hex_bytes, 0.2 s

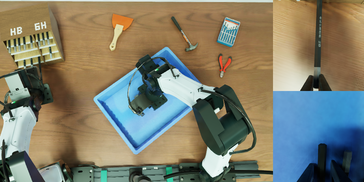R 73 869 242, -11 99 -9, -62 0 78, 17. L -319 809 265, -13 86 50, 96 -1 28, 6. Camera 885, 3 95 32, 100 -3 0

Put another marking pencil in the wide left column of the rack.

8037FD807800800800DB08D280E8C380B83E7F5FFF
